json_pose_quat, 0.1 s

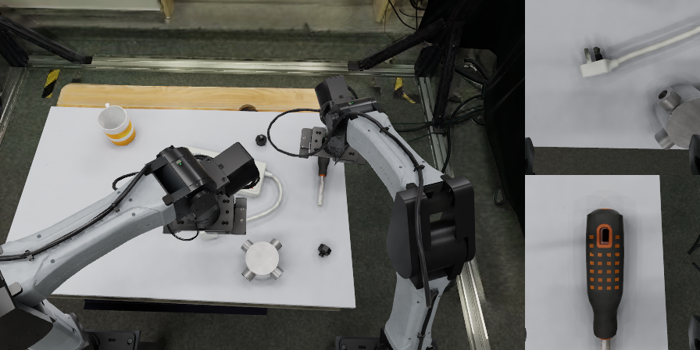R 437 -198 72, 23 -2 -97, -10 -99 -1, 98. L 230 58 159, 10 1 -99, 2 -100 -1, 98. Camera 15 -43 832, 43 0 -90, 3 -100 1
{"right": {"position": [0.437, -0.198, 0.072], "rotation": [0.002, 0.992, -0.050, 0.118], "gripper": 0.098}, "left": {"position": [0.230, 0.058, 0.159], "rotation": [0.007, -0.999, -0.009, -0.051], "gripper": 0.098}}

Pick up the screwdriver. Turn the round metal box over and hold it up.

{"right": {"position": [0.446, -0.193, 0.069], "rotation": [0.010, 0.990, -0.059, 0.124]}, "left": {"position": [0.218, 0.024, 0.141], "rotation": [0.006, -0.999, -0.022, -0.029]}}
